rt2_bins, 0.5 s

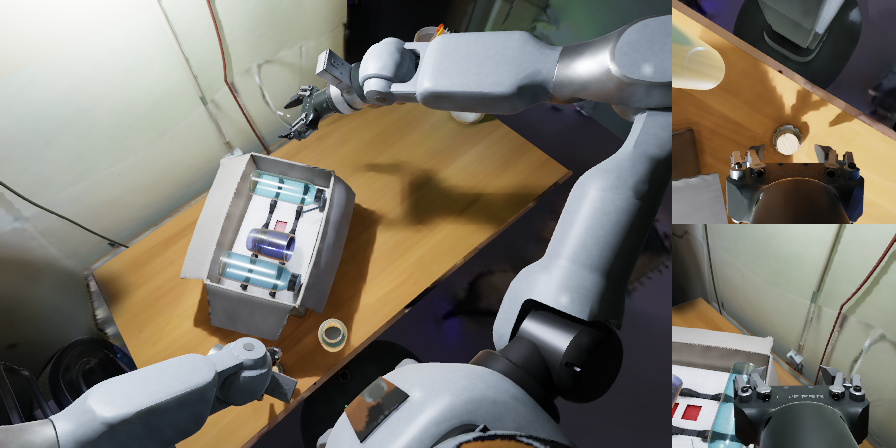R 630 -227 323, 62 42 -67, 66 -73 15, 72. L 243 134 53, -1 0 -100, -50 87 0, 67. Camera 147 11 963, 30 -25 -92, -63 -77 0

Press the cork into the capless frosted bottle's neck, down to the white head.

0 128 128 128 128 128 128 77 129 128 114 128 128 128 90
